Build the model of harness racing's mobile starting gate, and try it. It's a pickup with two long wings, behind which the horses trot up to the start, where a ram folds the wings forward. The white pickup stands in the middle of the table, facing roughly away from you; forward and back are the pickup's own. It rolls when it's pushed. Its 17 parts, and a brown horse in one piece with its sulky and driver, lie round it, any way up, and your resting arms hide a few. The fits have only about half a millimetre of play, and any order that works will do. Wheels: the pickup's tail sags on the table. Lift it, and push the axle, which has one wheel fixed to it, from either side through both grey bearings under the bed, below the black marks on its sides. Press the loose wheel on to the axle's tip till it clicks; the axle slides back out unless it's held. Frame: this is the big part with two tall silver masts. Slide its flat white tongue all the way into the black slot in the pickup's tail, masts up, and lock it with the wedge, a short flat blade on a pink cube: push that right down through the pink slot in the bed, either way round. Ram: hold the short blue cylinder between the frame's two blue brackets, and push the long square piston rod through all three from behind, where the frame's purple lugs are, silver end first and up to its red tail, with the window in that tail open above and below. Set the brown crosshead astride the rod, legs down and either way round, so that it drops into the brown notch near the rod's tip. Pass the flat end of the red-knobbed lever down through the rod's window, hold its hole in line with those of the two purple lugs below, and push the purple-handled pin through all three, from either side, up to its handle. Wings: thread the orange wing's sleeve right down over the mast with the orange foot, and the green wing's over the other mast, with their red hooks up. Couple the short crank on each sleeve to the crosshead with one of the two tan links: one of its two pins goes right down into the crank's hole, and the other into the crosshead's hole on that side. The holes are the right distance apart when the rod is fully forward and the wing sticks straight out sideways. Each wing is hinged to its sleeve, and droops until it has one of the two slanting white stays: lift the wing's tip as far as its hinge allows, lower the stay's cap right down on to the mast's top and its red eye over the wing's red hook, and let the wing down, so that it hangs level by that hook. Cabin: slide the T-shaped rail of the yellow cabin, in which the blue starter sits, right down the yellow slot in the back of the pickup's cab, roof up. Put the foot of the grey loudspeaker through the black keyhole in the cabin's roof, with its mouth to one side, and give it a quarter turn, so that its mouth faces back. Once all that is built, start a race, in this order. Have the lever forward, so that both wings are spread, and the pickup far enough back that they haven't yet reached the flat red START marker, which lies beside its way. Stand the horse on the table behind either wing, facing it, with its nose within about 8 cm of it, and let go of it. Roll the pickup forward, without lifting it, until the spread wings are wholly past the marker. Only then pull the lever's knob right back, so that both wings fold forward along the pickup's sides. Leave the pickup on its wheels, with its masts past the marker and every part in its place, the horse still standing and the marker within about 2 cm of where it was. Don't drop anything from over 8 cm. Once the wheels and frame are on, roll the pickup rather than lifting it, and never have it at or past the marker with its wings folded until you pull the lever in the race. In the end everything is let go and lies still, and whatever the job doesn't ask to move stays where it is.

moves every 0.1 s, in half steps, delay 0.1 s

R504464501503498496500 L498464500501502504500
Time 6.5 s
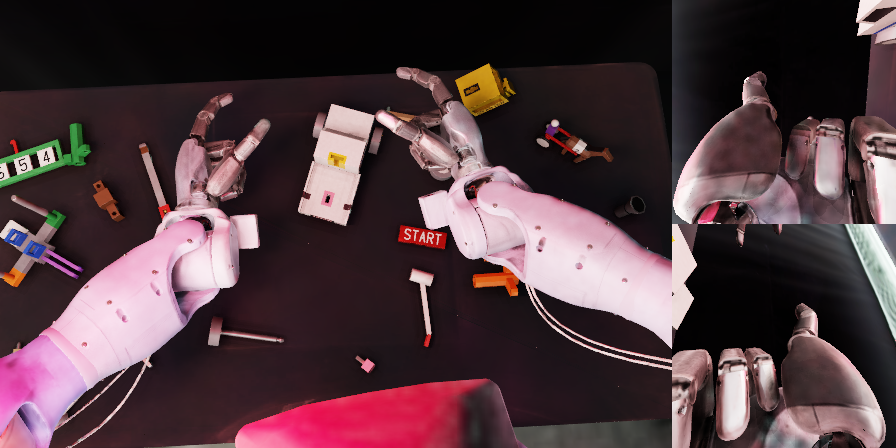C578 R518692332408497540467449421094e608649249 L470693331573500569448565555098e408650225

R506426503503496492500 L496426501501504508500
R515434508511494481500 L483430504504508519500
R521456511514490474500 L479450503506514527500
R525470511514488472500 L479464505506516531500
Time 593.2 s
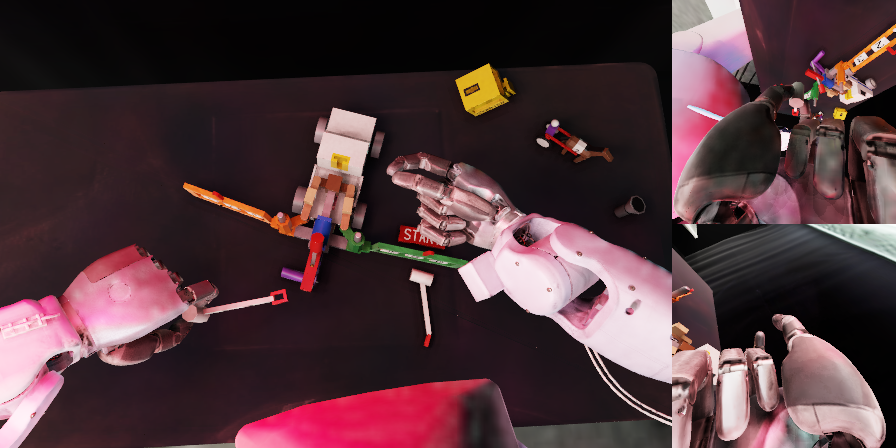C578 R518674301403481517507416446026e625651226 L459672259523597502548486587017e388617178

R509508495507500493500 L513490508500504500490
R515516492513500490500 L519488511500506502490
R517518490514498488500 L522490513502508502490
R518518488514498488500 L524492513502508502490
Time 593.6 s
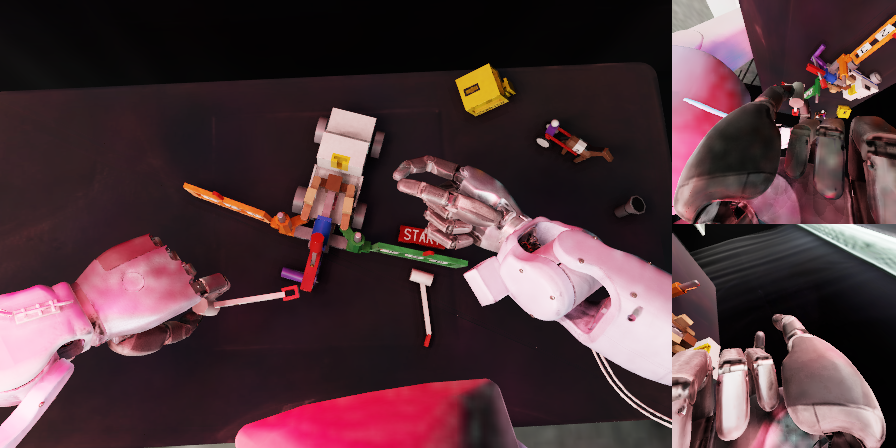C578 R521676299402486515502420440026e626649225 L462670262523597502551487585017e387619183

R518518488513498490500 L524494513500508502490
R518518488513498490500 L524498513500506502490
R517518490514498488500 L524502513502506502490
R517518490514498488500 L522504515502506502490
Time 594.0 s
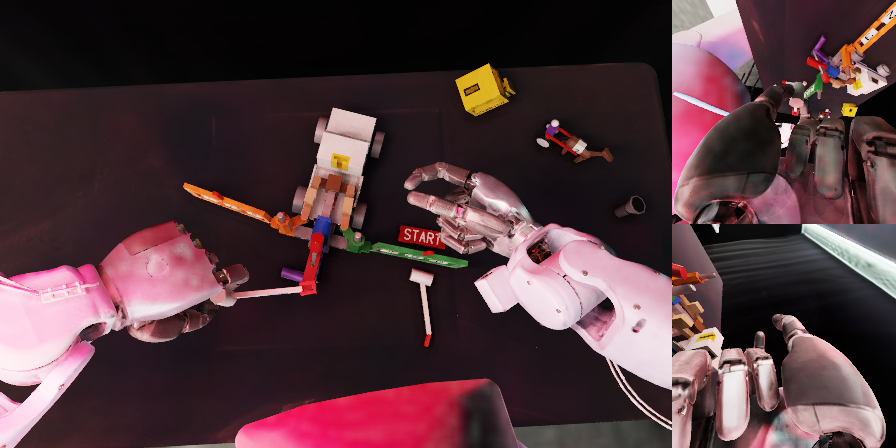C578 R525680297401493513497427432026e628647223 L468669264521598501556487582017e387623190

R519518490513498490500 L522506513502508502490
R518518488513498490500 L522508513502508502490
R518518488514498488500 L523510511500506502490
R517518490514498488500 L523510511500506502490
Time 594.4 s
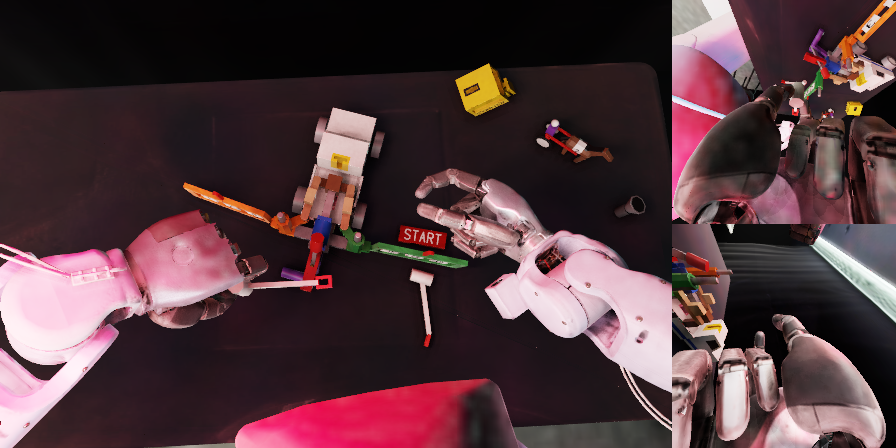C578 R529684295401500511492435424026e629645221 L472671267520598501560487579017e388626197

R517518490513498490500 L522508513502506502490
R519520490513500490500 L524508513502506502490
R519520490512500487500 L524510513501506504490
R517518490512498487500 L522510513501508504490
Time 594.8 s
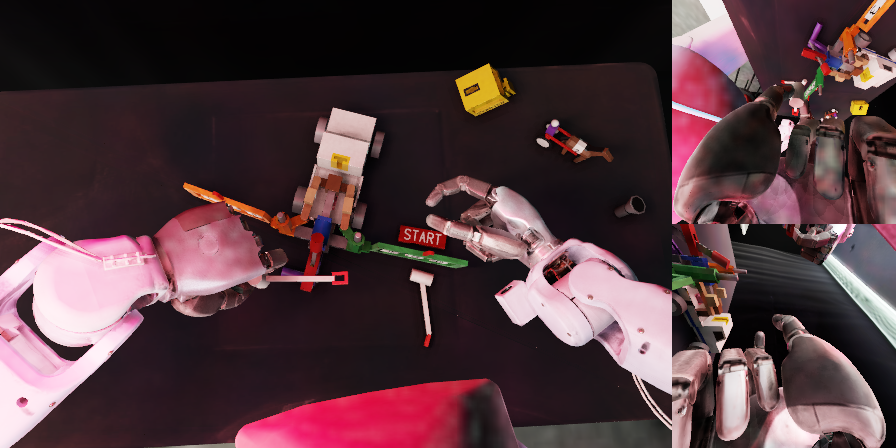C578 R533689293401507510488444418026e630643219 L477673270518598500564488576017e390629204

R517518490514498488500 L522510513500508502490
R517518490514498488500 L523510511500506502490
R518518488513498490500 L523508511502506502490
R520518489513498490500 L522508513501506504490
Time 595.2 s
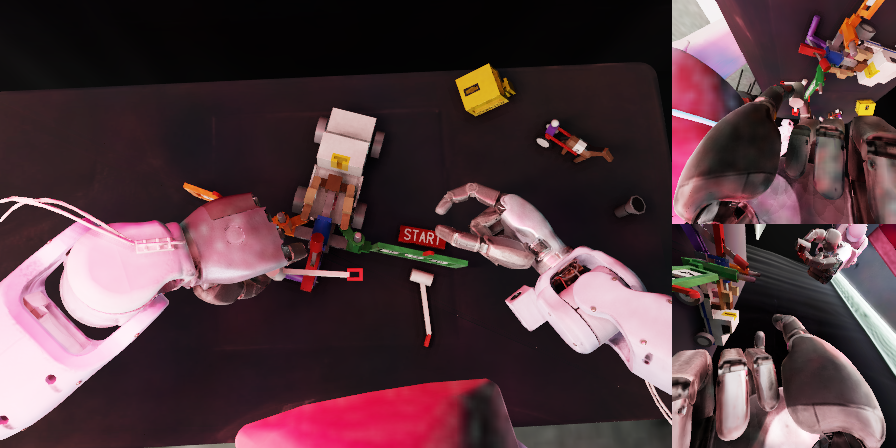C578 R536692291402515510484454413026e631642218 L481675272516599500568489573017e393631210

R519518490514498488500 L522510513501506504490
R517518490514498488500 L522510513502506502490
R517518490514498488500 L523510511500506502490
R517518490513500490500 L525508511499508504490
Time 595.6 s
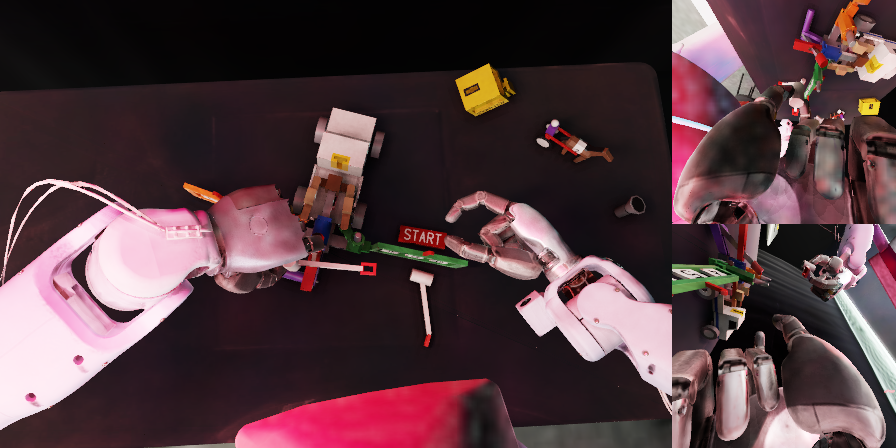C578 R540696289403523510482465408026e632640217 L486677275513599500571490570017e396633217

R517518490513500490500 L524508513501508504490
R518520488514498488500 L522510513502506502490
R518518488514498488500 L523510511502506502490e514490528
R517518490514498488500 L523508511501506504490e516486530
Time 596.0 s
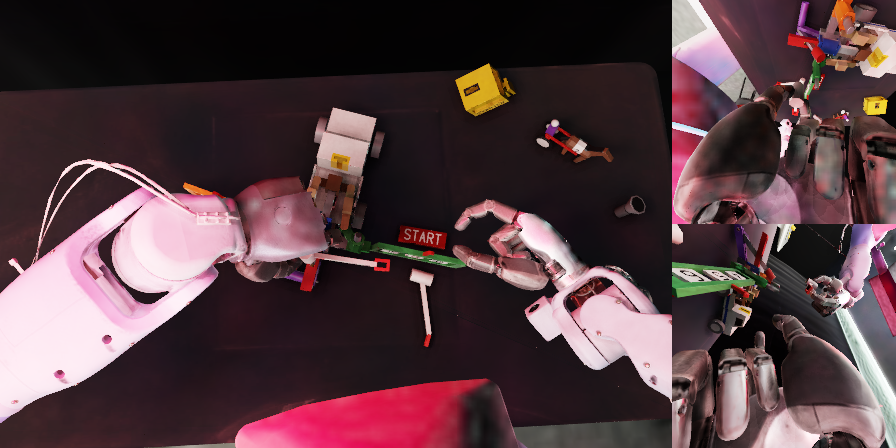C578 R544700286405530512481476405026e633639216 L491679278511599500575492566017e400635223

R519518490513498490500 L522506513501506504490
R519518490513498490500 L522510513501506504490
R517520490514498488500 L522510513501506504490
R518518488514498488500 L523508511502506502490
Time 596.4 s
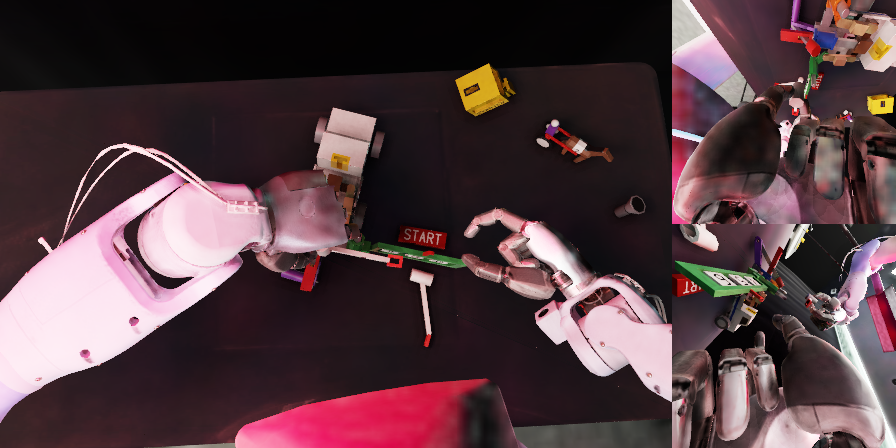C578 R548704285408536514481488403026e633639215 L495681281508600501578493563017e403633229

R516518488513498490500 L523510511502506502490
R515520492512498489500 L523510511501506504490e521486527
R509512495507500493500 L515504506e511480520
R507510495507500495500 L513502508502504502490
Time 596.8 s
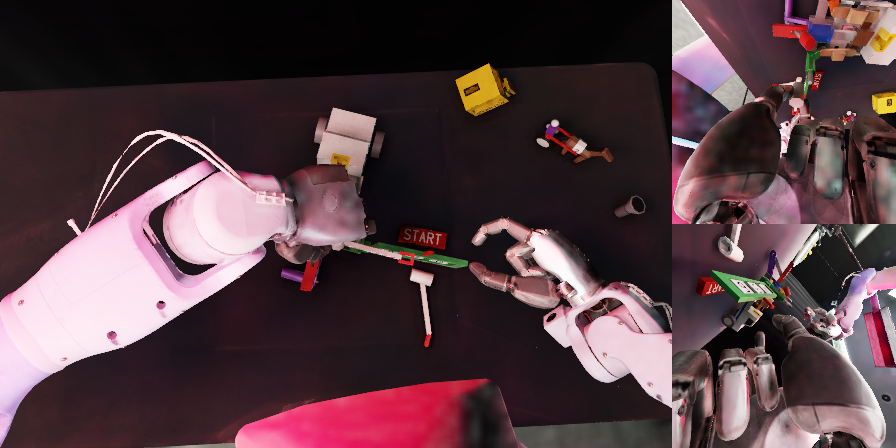C578 R551708283411542516481498402026e633638214 L500683283506600501580495559017e408633234

R507516493509498493500 L515508510
R505516495507498495500 L515506508502504502490
R503514496504500497500 L513508506
R503514496505500495500 L511508506500504502490
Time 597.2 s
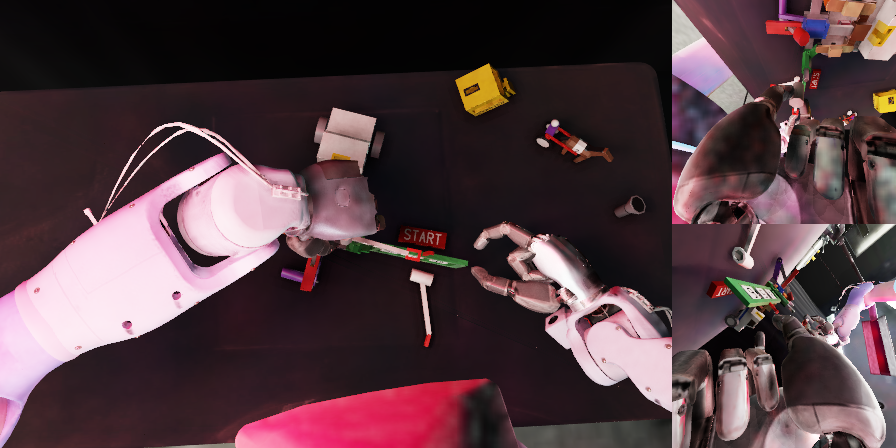C578 R553711282412545518482504402026e633639214 L502685285504600502582495558017e410632236

R500514498505500495500 L509508505e510484513
R500512498504500497500 L509506505502502500490e509480511
R500506498 L507506507
L508506503500502500490
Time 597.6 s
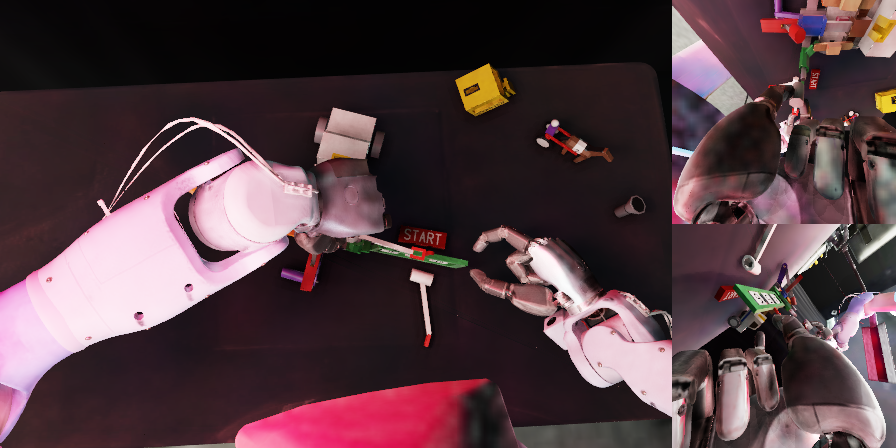C578 R553713281414547519482507402026e633641215 L504686286503600503583496556017e412630239

L506506503
L506508503502502502490
L506508503
L504506503e505486507
